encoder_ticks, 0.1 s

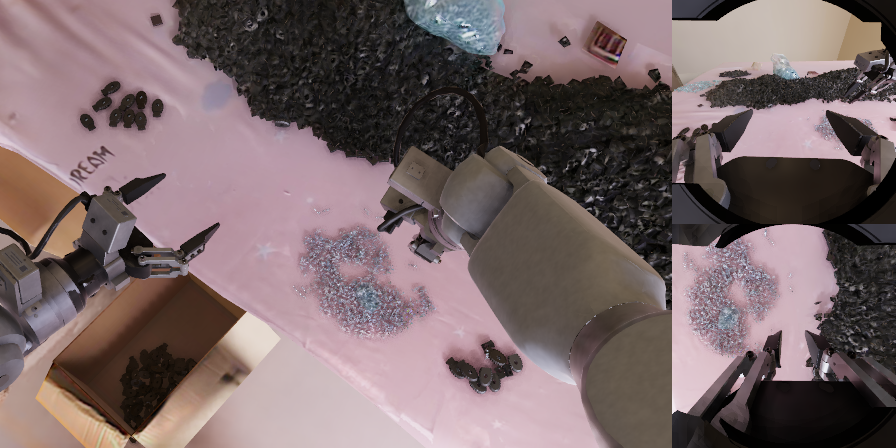R joints 40 76 -110 75 68 -18 -25, 584 -27 61, 21 26 -94, 98 1 22, 33. L joints 100 -73 -31 -129 -13 11 -1, 420 216 152, 96 -15 -25, -15 -99 1, 98. Camera 189 -161 953, 35 24 -91, 57 -82 0
2505,2912,792,2901,2818,1843,1761,33,3186,1218,1692,585,1905,2178,2041,98

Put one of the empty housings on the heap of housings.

2539,2855,774,2972,2704,1836,1696,35,3186,1218,1692,585,1905,2178,2041,98
